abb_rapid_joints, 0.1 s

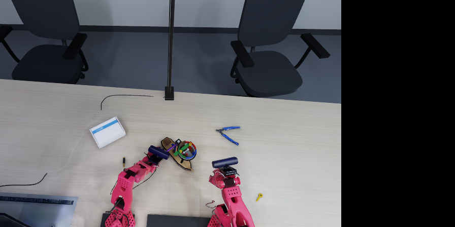R joints -15 -54 50 66 138, 154 -149 90, 45 10 -89, 78 -52 34, 15. L joints 24 30 27 -22 86, 291 67 10, 75 -32 -58, -45 -89 -10, 15. Camera -105 24 878, 57 0 -82, 4 -100 3
T_ROB_R: MoveAbsJ [-14.6,-54.3,50.1,66.5,137.7], vmax, fine, tool0;
T_ROB_R: g_MoveTo 15.3;
T_ROB_L: MoveAbsJ [24.2,30.2,26.7,-21.8,85.6], vmax, fine, tool0;
T_ROB_L: g_MoveTo 14.9;

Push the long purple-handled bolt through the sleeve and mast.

T_ROB_R: g_MoveTo 14.8;
T_ROB_L: MoveAbsJ [25.3,33.7,18.7,-18.8,85.7], vmax, fine, tool0;
T_ROB_L: g_MoveTo 14.1;
